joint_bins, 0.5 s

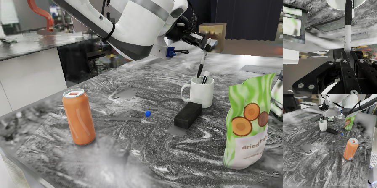R joints -7 -7 -1 -128 -75 163 83, 655 -87 213, 73 -39 -56, 46 89 -1, 10. Camera 28 -363 365, 66 62 -43, 65 -75 -8

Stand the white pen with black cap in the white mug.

125 130 129 129 95 127 164 1
